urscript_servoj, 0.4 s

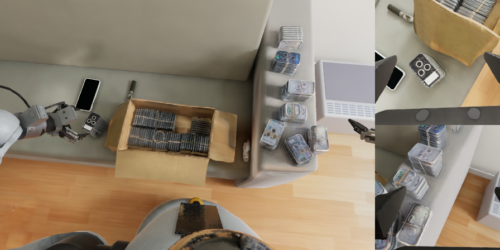R joints -132 28 104 114 61 -35 -35, 415 -444 438, 73 32 -61, 40 -92 0, 98. L joints 143 -13 -91 -105 -31 11 46, 371 433 253, 39 -36 -85, -85 -51 -17, 98. Camera 116 33 1101, 31 3 -95, 10 -100 0
servoj([-2.3073, 0.4926, 1.8140, 1.9943, 1.0733, -0.6194, -0.6075]) # right
rq_move(0) # right
servoj([2.4893, -0.2191, -1.5937, -1.8331, -0.5409, 0.1891, 0.8027]) # left
rq_move(0) # left

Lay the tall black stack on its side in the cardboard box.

servoj([2.4894, 0.1768, -1.3873, -1.6453, -0.2632, 0.0768, 0.8275]) # left
